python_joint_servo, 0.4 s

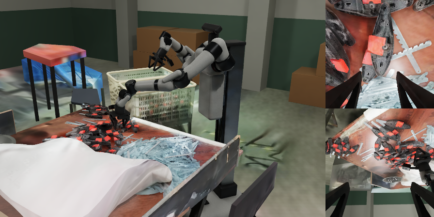R joints 48 80 113 -139 23 -67 -90, 276 -242 351, 57 3 -82, -2 100 1, 89. L joints -52 0 -55 -58 -20 53 -66, 557 1 86, 6 -6 -100, -97 -22 -5, 51. Camera 920 1698 825, -32 -88 -34, -94 35 0
right.servo_j([0.839, 1.391, 1.964, -2.434, 0.408, -1.173, -1.576])
right.gripper.move(0.089)
left.servo_j([-0.913, -0.006, -0.953, -1.008, -0.344, 0.933, -1.149])
left.gripper.move(0.051)

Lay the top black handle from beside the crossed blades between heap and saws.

left.servo_j([-0.889, 0.004, -0.965, -1.026, -0.349, 0.924, -1.117])
left.gripper.move(0.052)
